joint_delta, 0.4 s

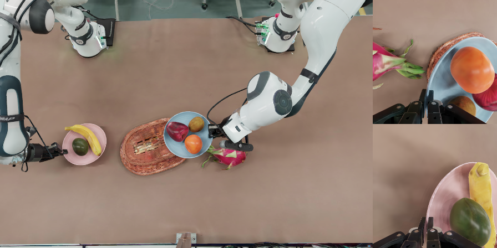R joints 10 43 -25 -90 41 106 123, 623 -537 64, -21 43 -88, -38 79 47, 4. L joints 4 33 -39 -101 -9 142 -19, 589 115 182, -2 -48 -88, 0 -88 48, 3. Camera 862 33 1045, -35 -2 -94, 1 100 -2

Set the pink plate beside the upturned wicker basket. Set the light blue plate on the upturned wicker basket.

R481547529534505511500496 L347594552632556522385497
